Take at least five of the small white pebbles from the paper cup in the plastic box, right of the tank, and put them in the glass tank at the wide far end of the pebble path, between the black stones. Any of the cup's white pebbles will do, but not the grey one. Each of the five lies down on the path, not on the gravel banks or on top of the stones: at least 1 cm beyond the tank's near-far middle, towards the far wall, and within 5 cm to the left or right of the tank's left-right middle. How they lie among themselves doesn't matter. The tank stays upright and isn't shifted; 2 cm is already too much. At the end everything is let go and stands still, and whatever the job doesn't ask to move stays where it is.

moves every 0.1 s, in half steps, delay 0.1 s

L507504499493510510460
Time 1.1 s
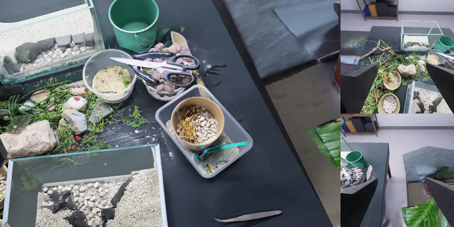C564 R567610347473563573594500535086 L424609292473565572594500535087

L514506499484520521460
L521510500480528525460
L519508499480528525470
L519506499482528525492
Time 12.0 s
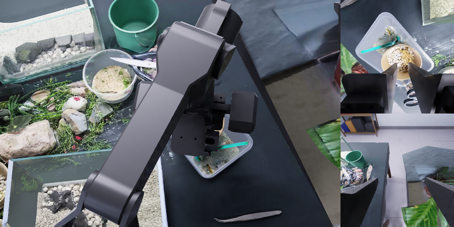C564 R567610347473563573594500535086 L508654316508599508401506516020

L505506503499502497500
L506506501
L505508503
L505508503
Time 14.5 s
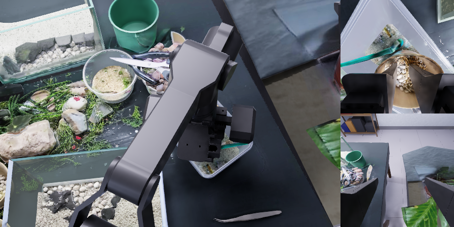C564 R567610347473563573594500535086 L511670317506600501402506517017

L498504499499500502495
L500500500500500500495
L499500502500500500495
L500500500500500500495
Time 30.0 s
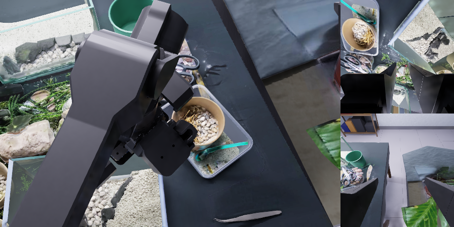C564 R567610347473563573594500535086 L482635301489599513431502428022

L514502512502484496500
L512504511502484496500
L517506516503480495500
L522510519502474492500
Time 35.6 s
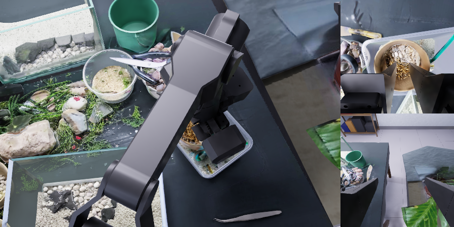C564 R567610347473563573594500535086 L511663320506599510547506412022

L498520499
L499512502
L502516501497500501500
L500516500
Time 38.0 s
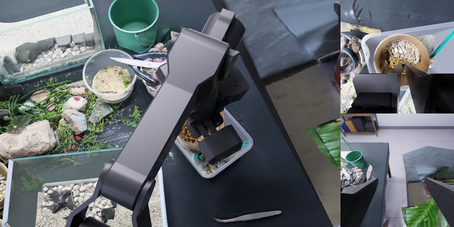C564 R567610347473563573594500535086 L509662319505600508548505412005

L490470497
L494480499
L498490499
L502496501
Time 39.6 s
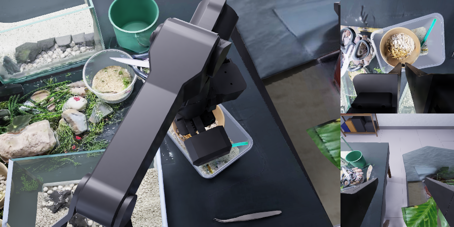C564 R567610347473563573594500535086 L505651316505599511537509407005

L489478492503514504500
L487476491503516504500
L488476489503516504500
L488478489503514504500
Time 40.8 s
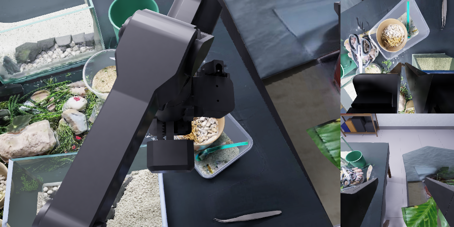C564 R567610347473563573594500535086 L498638310503599513502513401006

L479488484499528506500
L483492484499524506500
L481496485499526506500
L480496482497530505500
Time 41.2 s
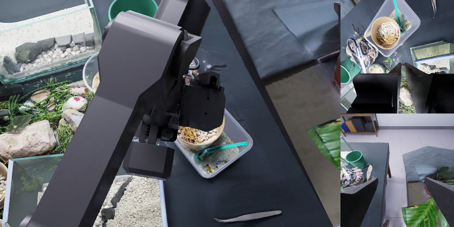C564 R567610347473563573594500535086 L493636307502599513482513403006

L484494487498524504500
L484496487501524503500
L480498482500528504500
L483498486498524504500
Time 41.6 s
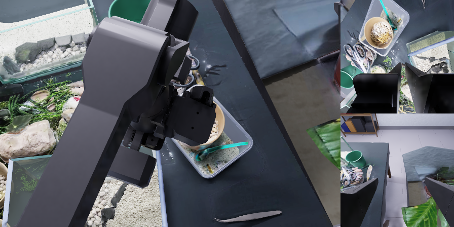C564 R567610347473563573594500535086 L490635304502599512464512408006

L483500486498524504500
L481502481498528504500
L485500485498524504500
L483500486498524504500
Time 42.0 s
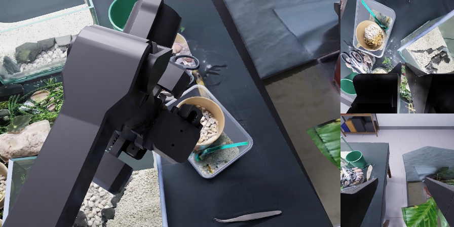C564 R567610347473563573594500535086 L486635301502599510447510416006

L480502482498528504500
L482502483499524502500
L483504484497524501500
L480506482496526503500
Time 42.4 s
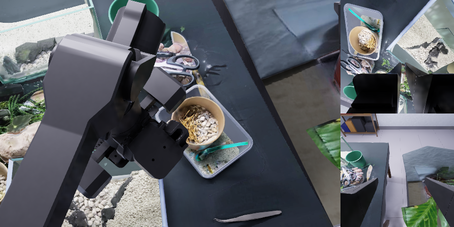C564 R567610347473563573594500535086 L482635298502600509433508426006

L483508486498526504500
L483508484499524502500
L481510485497526501500
L481510485497526501500
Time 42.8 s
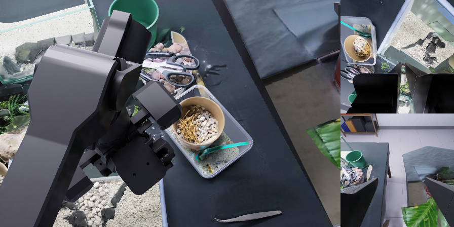C564 R567610347473563573594500535086 L480636295503600507423507437006

L483514486499524502500
L483516486499524502500
L481518485497524501500
L482520488497524501500
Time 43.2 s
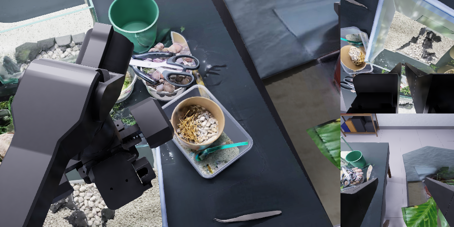C564 R567610347473563573594500535086 L475639292504600505412505454006

L483522489497522501500
L485522490500522500500
L487520491500518500500
L488522493498516499500
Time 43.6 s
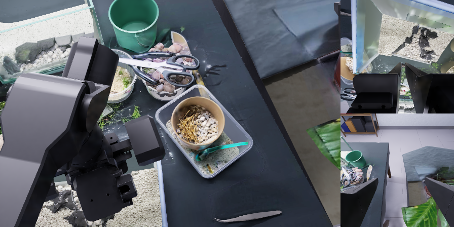C564 R567610347473563573594500535086 L472643290504600503405505468006

L489524494498514499500
L489528494500516500500
L487528495499516502500
L488526493497514501500
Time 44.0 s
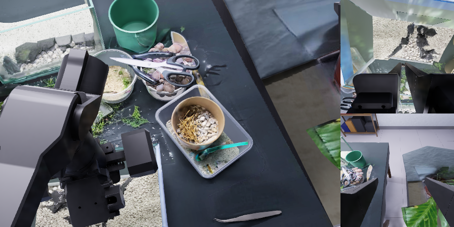C564 R567610347473563573594500535086 L470648289505600502403506478006

L488528496500512500500
L491530500500508500500
L496530500500508500500
L494530499498508499500
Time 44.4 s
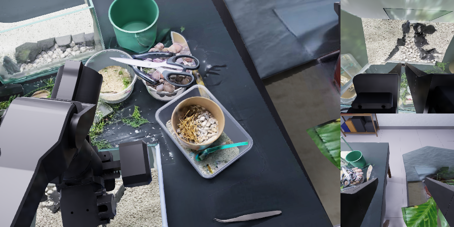C564 R567610347473563573594500535086 L468653288505600501401506486006

L494528499498506499500
L497528501
L500530504
L500528504
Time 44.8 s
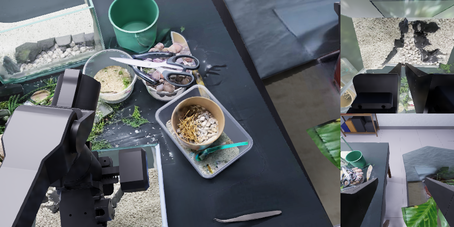C564 R567610347473563573594500535086 L467659288506600500401506489006

L500526504
L499524502
L501522503
L501518503
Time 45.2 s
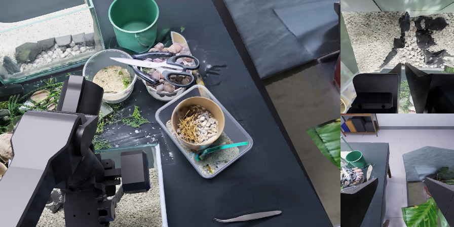C564 R567610347473563573594500535086 L467664289506600500401506489006

L499514502
L499510502
L500512500
L500514500
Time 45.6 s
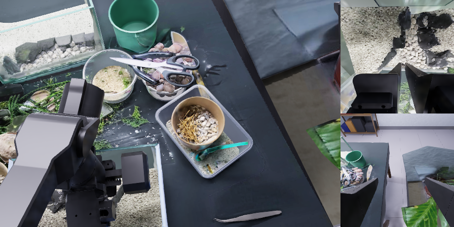C564 R567610347473563573594500535086 L467667289506600500401506489006

L500512500
L498512499
L498512499
L500510500
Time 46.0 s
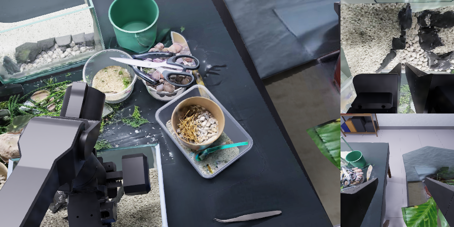C564 R567610347473563573594500535086 L467669289506600500401506489006

L500508500
L501510498
L499510502
L500512500
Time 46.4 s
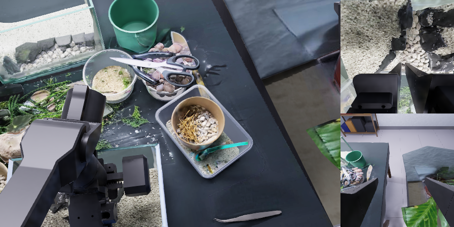C564 R567610347473563573594500535086 L467671289506600500401506489006

L500510500
L499510497
L501510498
L500508500
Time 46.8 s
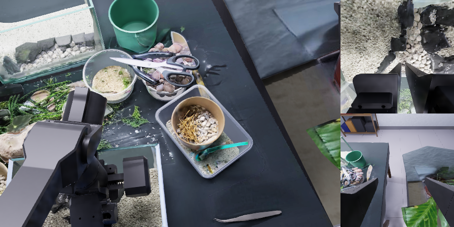C564 R567610347473563573594500535086 L467673289506600500401506489006

L500504500500500500514
L500502500500500500510
hold
hold
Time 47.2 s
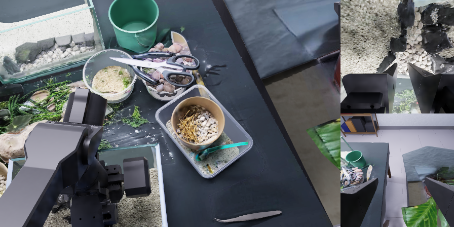C564 R567610347473563573594500535086 L467673289506600500401506489016

hold
hold
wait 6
L498488499500500500506
L499476497500500500506
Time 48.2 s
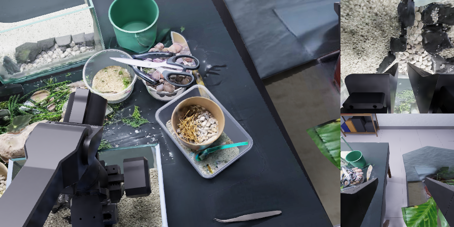C564 R567610347473563573594500535086 L467673289506600500401506489017

L500468500
L502468501
L502470501
L502470496
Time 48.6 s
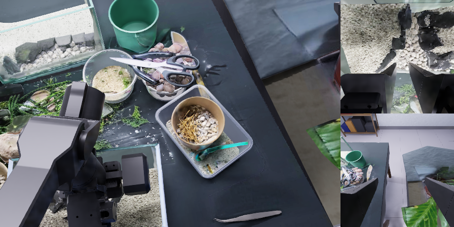C564 R567610347473563573594500535086 L467668289506600500401506489022

L500470496
L500468496
L500468496
L500468496
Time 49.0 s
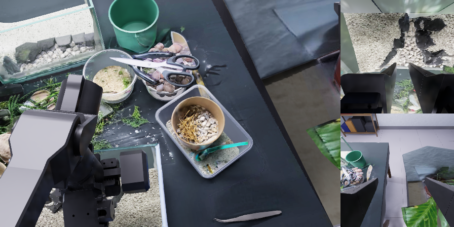C564 R567610347473563573594500535086 L467662288506600500401506489022

L500472496
L504470497
L504472500
L506470501
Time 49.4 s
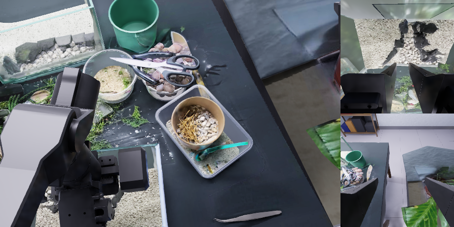C564 R567610347473563573594500535086 L467656288506600500401506489022

L503480499
L508480502502502501500
L512478504
L516472504504502502500
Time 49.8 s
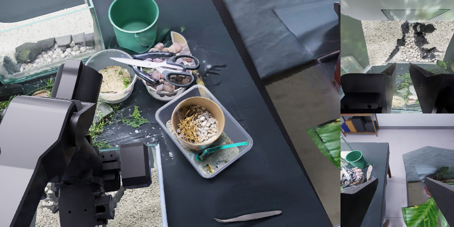C564 R567610347473563573594500535086 L469652288506600501401506490022

L514472503
L514474503
L512478504
L514480508503502499500
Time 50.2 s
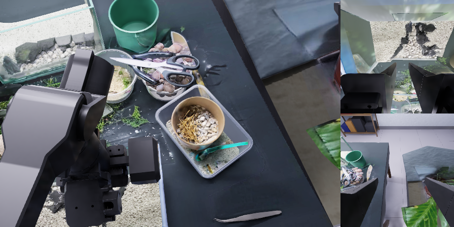C564 R567610347473563573594500535086 L471647289505600502401505491022

L516480509
L519478510504502502500
L519478510
L518478509502502501500
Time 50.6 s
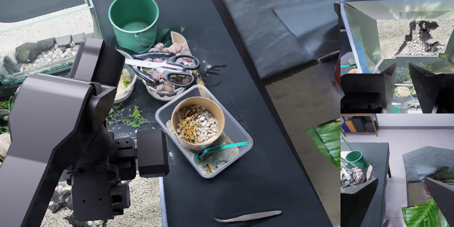C564 R567610347473563573594500535086 L475643291505600504400505492022

L518478512
L516484509502502501500
L517486511503504499500
L517486516
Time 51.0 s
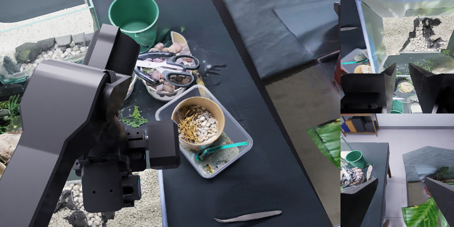C564 R567610347473563573594500535086 L478639293505600505400505494022

L520484518503504499500
L520484518
L517488514502504501500
L518490517503504499500
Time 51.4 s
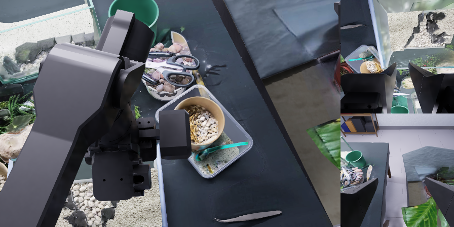C564 R567610347473563573594500535086 L482637296505600506400505496022

L519494519503506499500
L521496520502506501500
L518496517
L518500517503506499500
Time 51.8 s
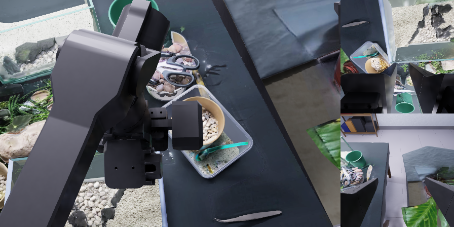C564 R567610347473563573594500535086 L486636300506600507400506500022

L520504518503506499500
L521506520503506499500
L521506520502506501500
L517504516502506501500
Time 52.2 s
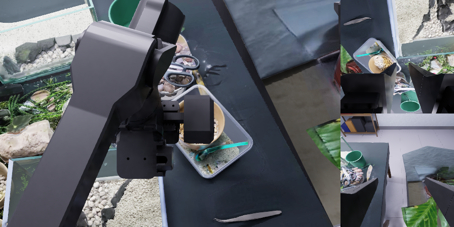C564 R567610347473563573594500535086 L490637303506599508400506503022

L515508515502506501500
L517512514502506501500
L520514518502508501500
L520514518503508499500
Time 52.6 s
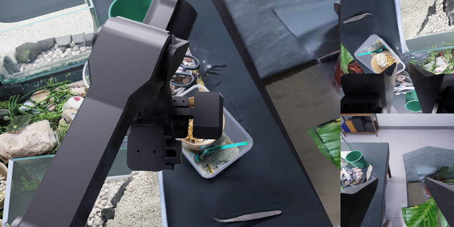C564 R567610347473563573594500535086 L493639307506599509400505508022

L520514518503508499500
L520514518502506501500
L520514518502506501500
L510510510
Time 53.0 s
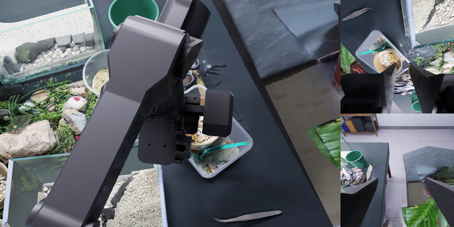C564 R567610347473563573594500535086 L497642310507599510401505512022

L511510508502504501500
L515516510502506501500
L518520512502508501500
L517520514502508501500
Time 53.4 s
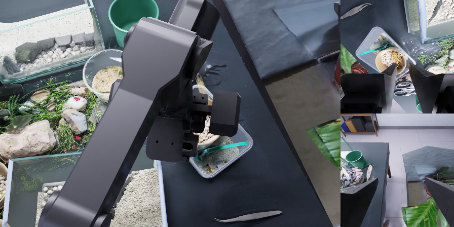C564 R567610347473563573594500535086 L500645312506599511401505516022

L518518512502506501500
L518518512502506501500
L517518511502506501500
L510512510
